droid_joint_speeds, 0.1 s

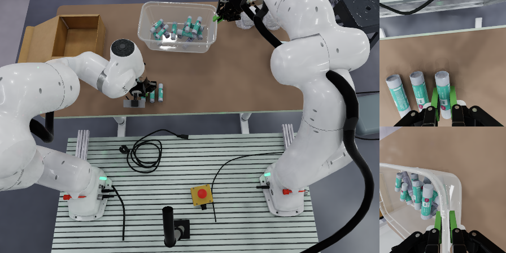R joints 24 26 -17 -98 56 121 -15, 664 -160 97, 6 64 -77, -7 -77 -64, 15. L joints -17 -11 -18 -153 -1 146 146, 351 167 18, 8 0 -100, -1 100 0, 18. Camera -163 -17 1006, 34 -1 -94, -3 -100 0

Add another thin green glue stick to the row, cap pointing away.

[0.00, 0.00, 0.00, 0.00, 0.00, 0.00, 0.00, 1.00, 0.00, -0.01, 0.02, -0.04, -0.06, 0.03, 0.03, 1.00]
